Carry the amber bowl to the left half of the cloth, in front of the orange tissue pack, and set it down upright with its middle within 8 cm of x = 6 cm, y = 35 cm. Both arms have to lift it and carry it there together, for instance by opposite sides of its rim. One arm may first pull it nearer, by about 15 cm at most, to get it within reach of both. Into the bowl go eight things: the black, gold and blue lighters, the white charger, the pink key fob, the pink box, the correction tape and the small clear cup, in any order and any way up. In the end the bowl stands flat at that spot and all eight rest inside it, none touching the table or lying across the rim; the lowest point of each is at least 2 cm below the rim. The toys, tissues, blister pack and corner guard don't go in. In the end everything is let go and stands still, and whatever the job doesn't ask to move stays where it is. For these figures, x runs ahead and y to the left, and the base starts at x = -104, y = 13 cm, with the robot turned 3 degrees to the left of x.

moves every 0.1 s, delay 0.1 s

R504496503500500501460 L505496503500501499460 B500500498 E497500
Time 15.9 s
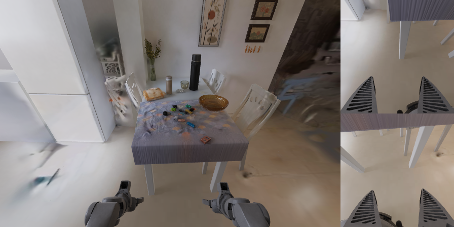C533 R561715348500587549600501497119e548609231 L443713351498586551600501501119e434609232 E500533

R508491505500500502460 L511492507500502498460
R518482511499501504460 L526481516500506496460
R524475516498502506475 L537472523499508494475
R531466523499502506483 L544464530499509493484
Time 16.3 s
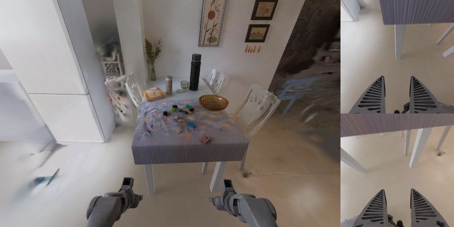C533 R563712349497588548600505497067e551610233 L448710353502586551600499497067e434609234 E500533

R532461525499501507500 L547460534499510492500
R535459526499501507500 L549458536499511492500
R536458528499502507500 L548457536499510492500
R533458527500502507500 L548457536499509492500
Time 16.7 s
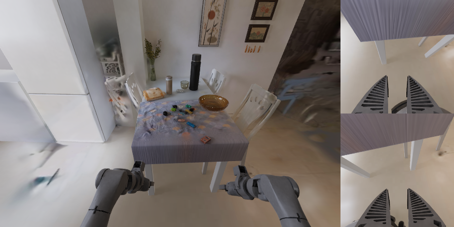C533 R577697359488588546598517494050e563610246 L469694366520586546597487482050e433608251 E500533

R530460526500502506500 L548458535500507493500
R526466522500501504500 L543462532500505494500
R531470518500502501500 L541466527500504494500
R533466521500502502500 L536465529500501497500
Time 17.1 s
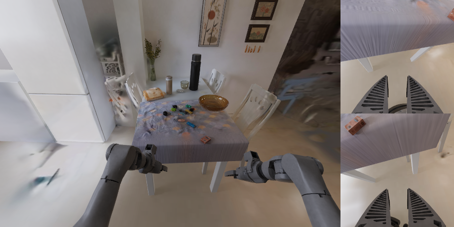C533 R585682368481586547596526493050e579606257 L489679378534584543593476473050e434604268 E500533

R532460525500503503500 L537460534501500498500e501480542
R534455529501503501500 L542455538503499497500
R531453530501503501500 L546455537504498495500
R529452531502503501500 L551454534504496494500
